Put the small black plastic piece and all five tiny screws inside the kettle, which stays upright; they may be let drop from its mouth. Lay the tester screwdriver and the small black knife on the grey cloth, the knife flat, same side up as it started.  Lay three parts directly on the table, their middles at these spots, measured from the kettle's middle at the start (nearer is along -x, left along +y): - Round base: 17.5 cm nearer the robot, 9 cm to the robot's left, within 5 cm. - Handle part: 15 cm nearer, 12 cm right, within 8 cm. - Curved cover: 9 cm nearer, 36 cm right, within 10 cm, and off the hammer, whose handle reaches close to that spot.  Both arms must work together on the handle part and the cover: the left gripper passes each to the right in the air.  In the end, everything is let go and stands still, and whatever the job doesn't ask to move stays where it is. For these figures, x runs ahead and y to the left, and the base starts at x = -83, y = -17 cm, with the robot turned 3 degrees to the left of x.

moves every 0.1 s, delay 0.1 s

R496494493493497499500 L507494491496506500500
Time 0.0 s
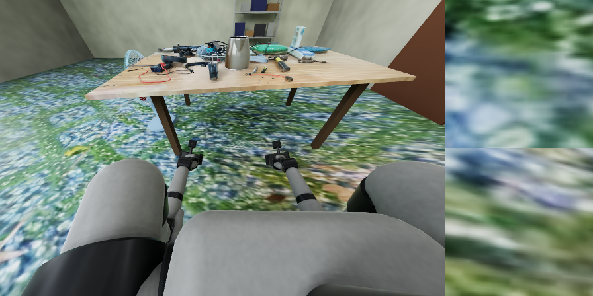C546 R583657382512565575598480502089e574604265 L449658384492566575598518495089e454604266

R493488487486493499500 L515492480492512500500
R488479484482490499500 L519488476490516500500
R489475483481489498500 L518491473489517500500
R485466477477486497500 L520484464486521501500
R484459470473484497500 L523475458484525503500
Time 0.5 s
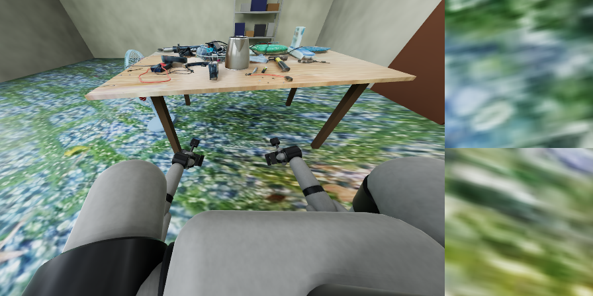C546 R578651373505584553596482520089e582598268 L456651374508576565594516470089e443600262

R485447470476482496500 L520467456484526505500
R488442471480483495500 L514460458485525505500
R490441470484483496500 L507454460486523506500
R497437468486483494500e537406523 L504453460487522507500
R503431474492484494460 L497450462489519507460
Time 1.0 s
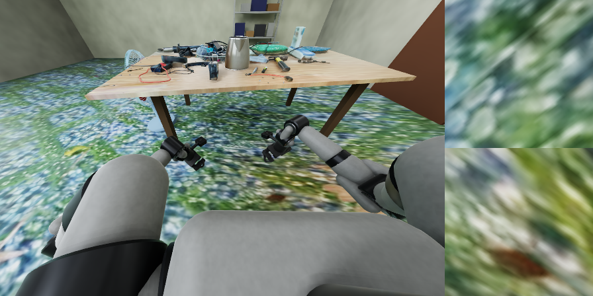C546 R564628356494598516583496555089e600571281 L465631353524591535571508430089e421578262

R502431479496485497460 L492447464491517506460
R494435474497484501460 L485445468493514505460e473422495
R494436473499483501475 L481444472494512505476e480400491
R497434478503484503491e511421469 L475444477496509505491
R497433479505484505500e509426459 L469441481498506505500
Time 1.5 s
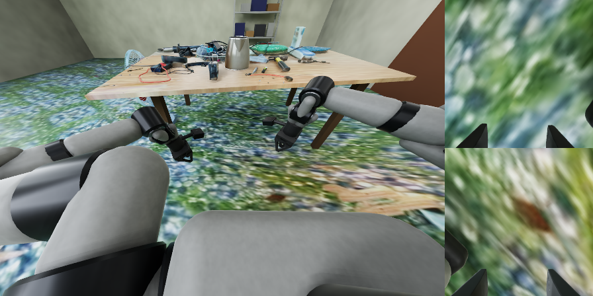C546 R560596342490599507563501578030e609534280 L462604335526596513548499412030e409540260

R500444485506488505500 L465443484499504505500
R501459489505491505500 L464445484499502504500
R501471487502493505500 L471455489
R500469488502493505500 L475463495
R501479493502495502500 L481470494500500499500
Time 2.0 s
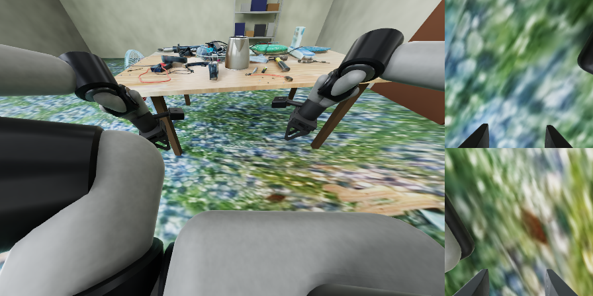C546 R557574335478597510546501589029e612512264 L449578328522597511541501409030e420495245

R503491498e497488490 L481471494
R501500498e497493495 L485480500e506494486
L493493501e499501494
R499497500
hold
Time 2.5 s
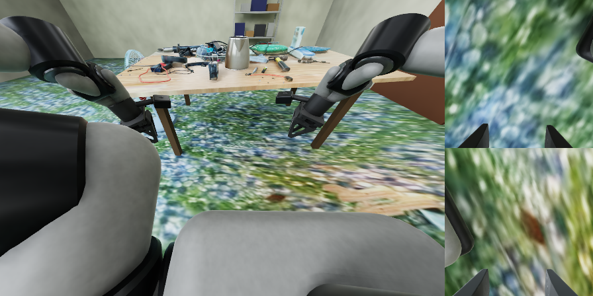C546 R558571334477597511543500590029e612508260 L444569326522597511540501409030e425489238

hold
hold
hold
hold
hold
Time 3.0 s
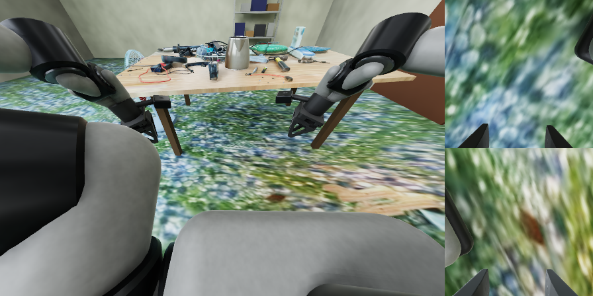C546 R558570334477597511543499590029e612508260 L444570326523597511541501409030e424489239

hold
R500493500e500493500 L500492500e501492499
R500486500e500486500 L500485500e501485499
R500482500e501481501 L499481500e499480499
R500482498e502478502 L500478501e498476500
R501480499e501477501 L501476501e499475500
R499480499e501478502 L500477502e499476500
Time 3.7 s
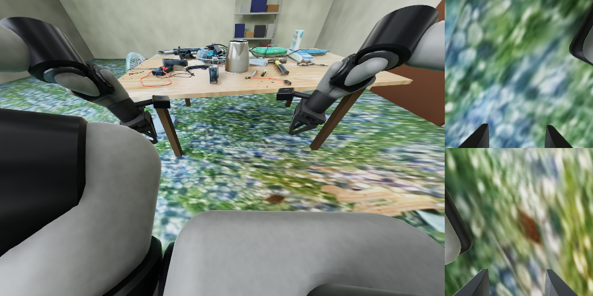C546 R559567336477597513543498590029e613506260 L445568327523597510541500409030e426488239

R499482498e502477503 L500477500e498475500
R500482498e502477502 L501475501e499475500
R500481498e502478502 L501477501e498476500
R500481498e502477503 L501476501e497474501
R501481498e502476502 L501476501e498474500
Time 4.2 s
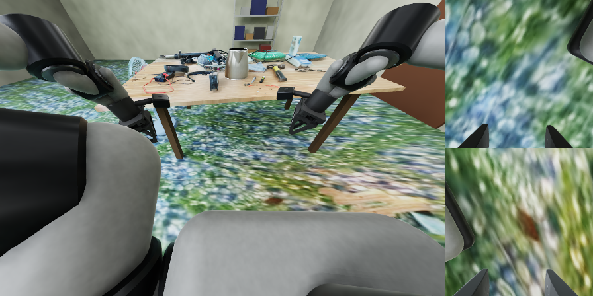C545 R558567335477597513544498590029e610506259 L443568327523597509540499409030e424488240

R501480499e501477501 L501477501e500475500
R501480500e501478501 L500478501e499476500
R501480499e502477502 L501477501e498475500
R502480500e501477501 L501476502e499476500
R501481499e502477501 L501477502e498476500
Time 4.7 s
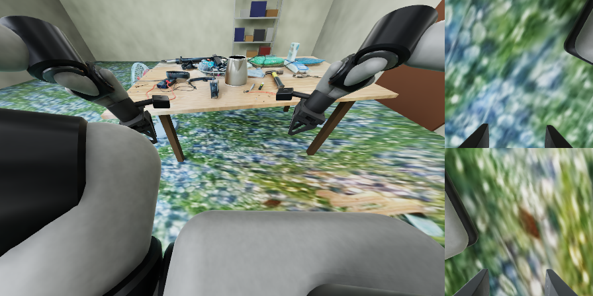C546 R556567338477597513544498590029e610507262 L442569330523597509541499409030e423488243

R501481498e502477502 L501477501e498474500
R501481499e502477502 L501477501e498475500
R501480500e501478501 L501476502e499476500
R502481499e501478501 L501477501e499476500
R501481498e502477502 L500477501e498475500
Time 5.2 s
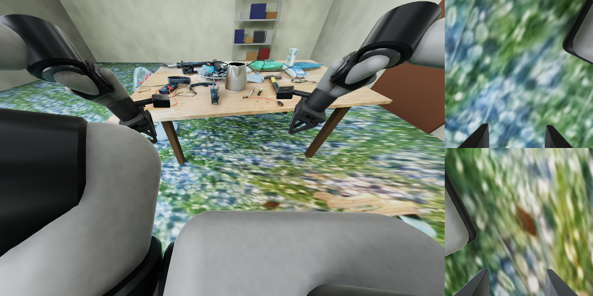C546 R554570336477597513543498590029e608509260 L440571327523597510541499409030e421491239

R501480499e501477502 L501477501e499475500
R501480499e502477502 L501478501e498476501
R501481498e502476502 L501476501e498474500
R501481499e502477502 L501476501e498475500
R501479500e501477501 L501476502e499476500
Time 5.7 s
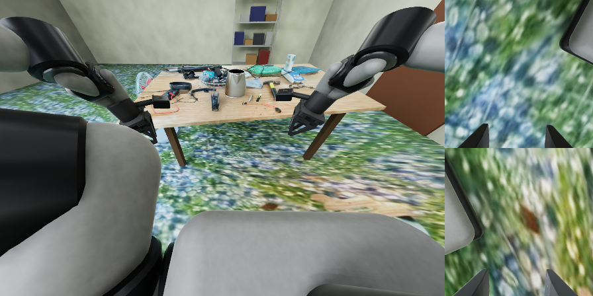C546 R557569332477597512545499589029e609508256 L443570326523597509539499408030e422489240

R501480500e501478501 L501478502e499476500
R501481498e502477502 L501476501e498474500
R502481498e502477501 L501476501e499475500
R502480500e501477500 L501477502e499477500
R501481499e501478501 L501478501e499477500
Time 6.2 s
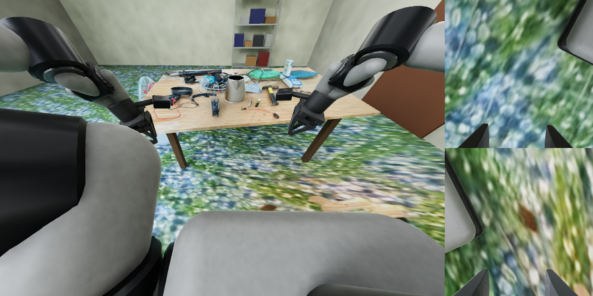C545 R558569338477596513543498590029e612508262 L444570329523597509541499409030e425490242

R502482498e502477502 L501477501e498475500
R502482499e501478501 L501477501e499475500
R501481499e501478502 L500478501e499476500
R501481498e502477502 L500476501e498474500
R501481499e501477502 L501476501e499475500
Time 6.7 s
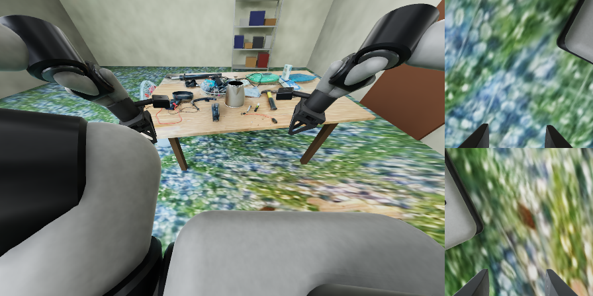C546 R557566335477597512543499590029e612505260 L443567326523597509542499409030e425487239

R502484500e501482501 L502481502e499481500
R502492499e501489501 L501489502e499488500
R502499498e501495501 L501494501e499493500
R502501499e500498500 L501497502e500497499
R502502499e500500500 L501498502e500498499
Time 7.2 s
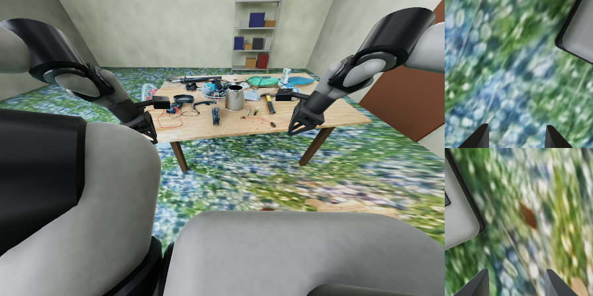C546 R558569335477596512544499590029e611508260 L444570328523597509540499408030e424490241

R502502500e500500500 L501498502e500498499
R502503499 L501498502
R502502499 L501498502
R502502500 L501498502
R502502500
R502502500
R502502500
R502502499
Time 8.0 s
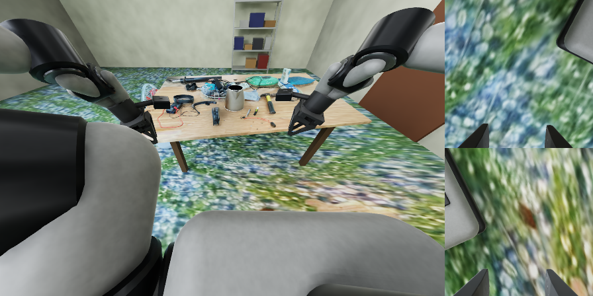C546 R558569335477596512544499590029e611508260 L444570328523597510540499408030e424490241

R503502499
R502502499
R502502499
R502502499
R502502499
R501502499
R501502499
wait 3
B505500500
B510500500
B515500499
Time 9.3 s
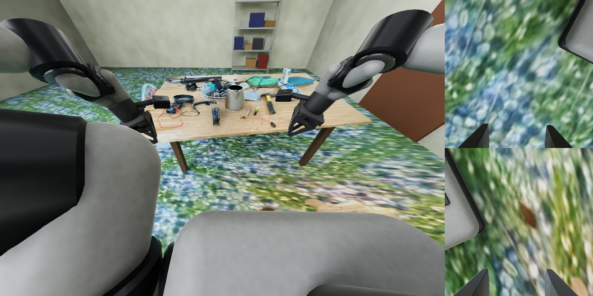C546 R558570336477597512544499590029e611509260 L444570329523597510540500408030e424490242

B518499500
B519499500
B519499500
B519499500
B519499500
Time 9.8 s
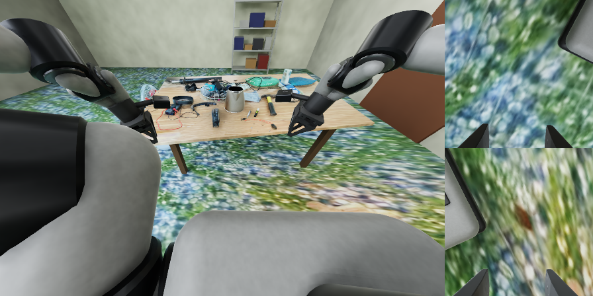C545 R555566339477597512544499590029e609505264 L441567331523597510540500409030e422486244

B519499500
B519499500
B519499500
B519499500
B519499500
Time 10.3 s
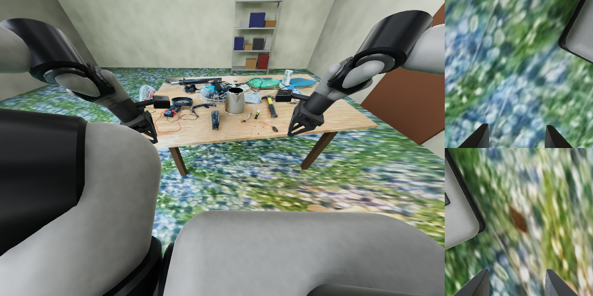C545 R562571336477597512543499590029e616509261 L448571328523597510541500409030e429491240

B519499500
B519499500
B519499500
B519499500
B519499500
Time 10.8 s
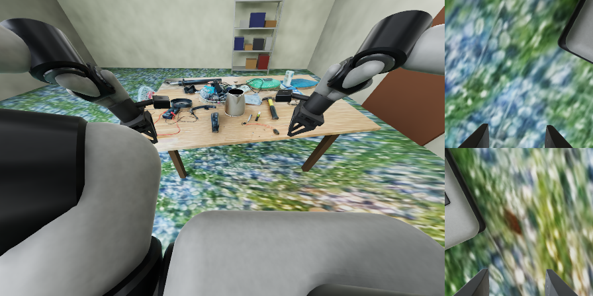C546 R556571334477597512544499590029e610509259 L442571326523597510541500409030e422490239

B519499500
B519499500
B519499500
B519499500
B519499500
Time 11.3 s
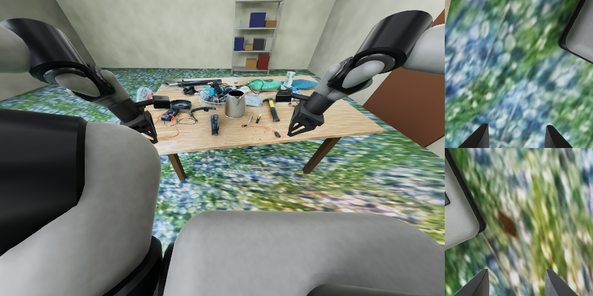C547 R560572334477597512543499590029e614510259 L446572326523597510541500409030e427491238

B519499500
B520499500
B520498500
B520498500
B519498500
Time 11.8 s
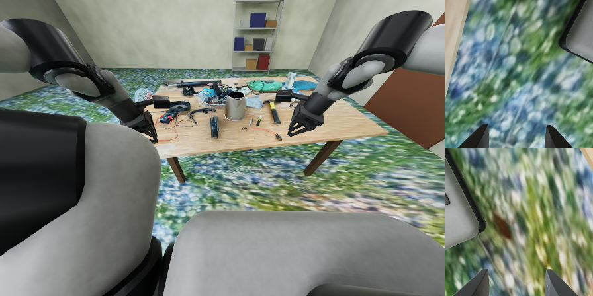C546 R559568336477597512544499590029e613507261 L445569328523597510541500409030e425488241

B519499500
B519499500
B519499499
B519499499
B519499500
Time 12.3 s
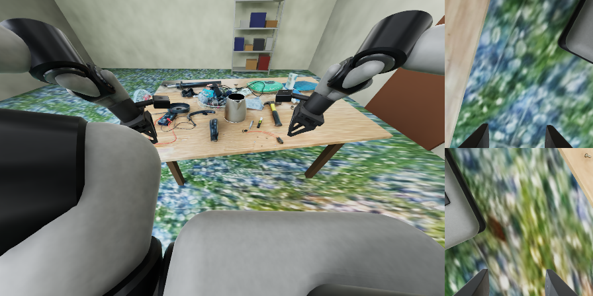C545 R557566336477597512544499590029e611504260 L443566328523597510540500409030e423486241

B519499500
B519499500
B519499500
B519499500
B519499500
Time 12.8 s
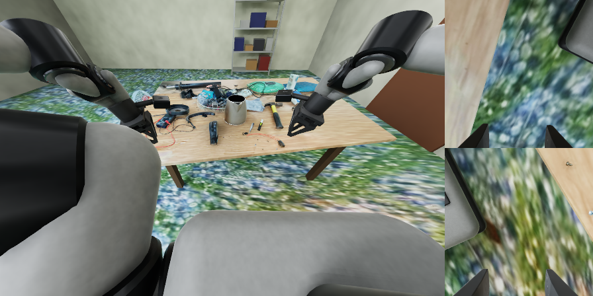C545 R558567341477597512543499590029e612505266 L444567332523597510541500409030e425487245

B519499500
B519499500
B519499500
B519499500
B519499500
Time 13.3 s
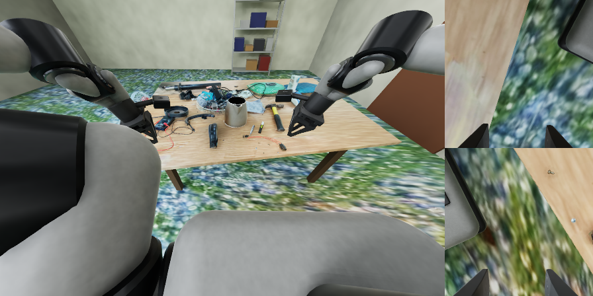C546 R559571334477597512542499591029e614509260 L445571325523597511542500409030e426491237

B519499500
B519499500
B519499500
B519499500
B519498500
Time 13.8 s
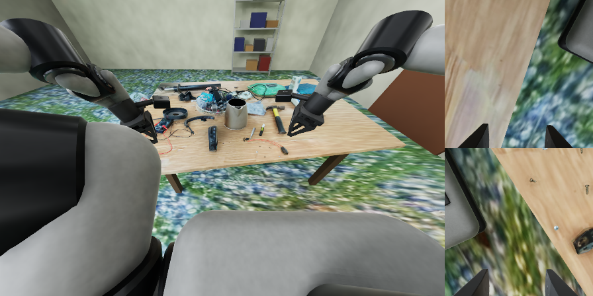C546 R558569337477597512543499590029e612508262 L443569328523597510541500409030e424489241

B519498500
B519498500
B519499500
B519499500
B519499500
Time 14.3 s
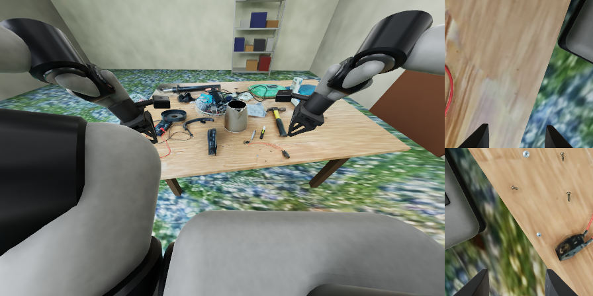C545 R558568338477597512543499590029e613507264 L444568330523597510541500409030e425488243

B519499500
B519499500
B519499500
B519499500
B519499500
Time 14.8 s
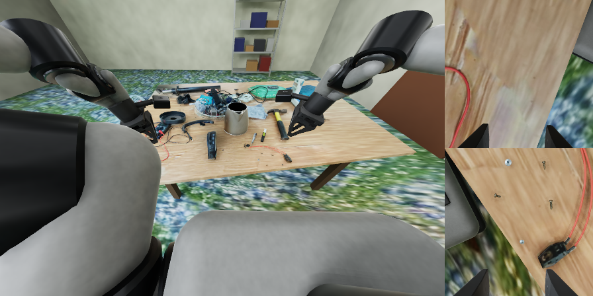C546 R557570336477597512543499590029e612509262 L443571328523597510542500409030e425490240

B519499500
B519499500
B519499500
B519499500
B519499500
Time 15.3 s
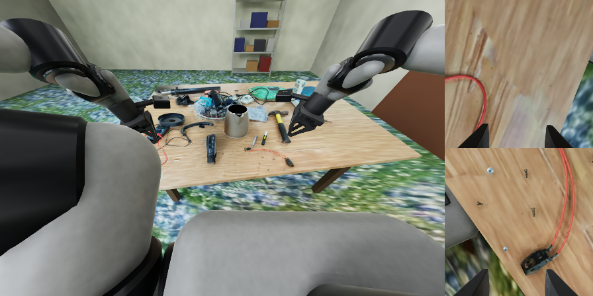C545 R558569337477597512543499590029e612508262 L444569329523597510541500409030e424489241

B519499500
B519499499
B519499500
B519499500
B519499500
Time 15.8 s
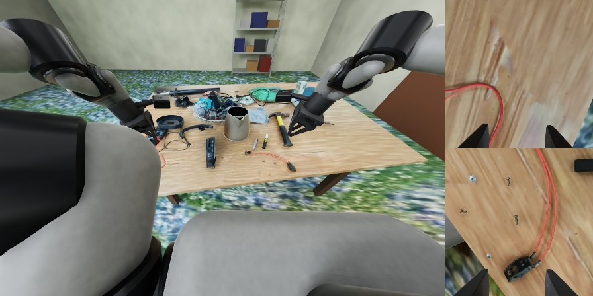C546 R553569335477597512544499590029e606508260 L439569329523597510540500408030e419489242

B520498500
B520498500
B520498500
B519499500
B519499500
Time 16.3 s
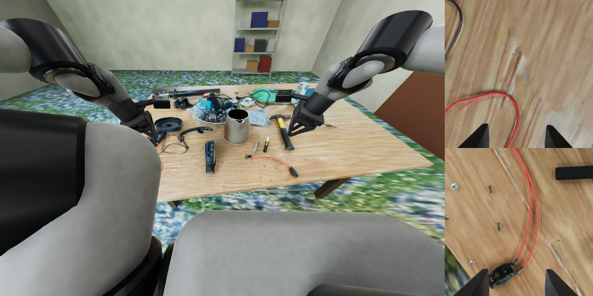C546 R556568337477597512542499591029e611507263 L442568327523597511542500409030e424488240

B519499500
B519499500
B519499500
B519499500
B519499500
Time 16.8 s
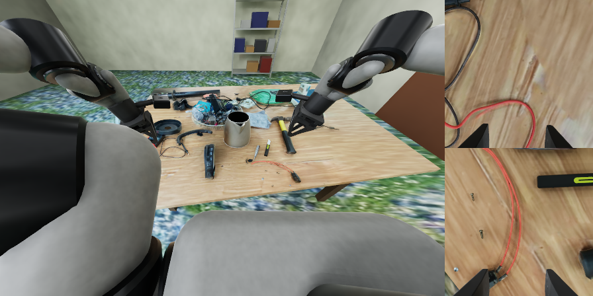C546 R558566333477597512543499590029e613504259 L444566325523597510541500409030e425486238

B519499500
B519499500
B519499500
B519499500
B519499500
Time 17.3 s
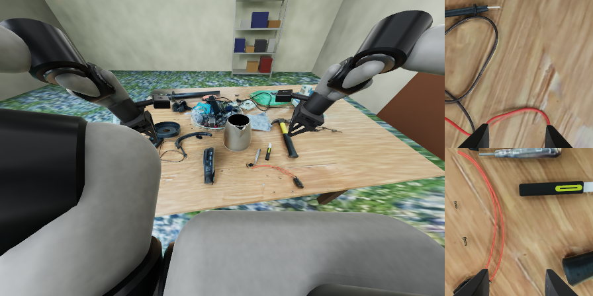C545 R561567334477597512544499590029e614505259 L447567328523597510540500408030e427486240

B519499500
B519499500
B519499500
B519499500
B519499500
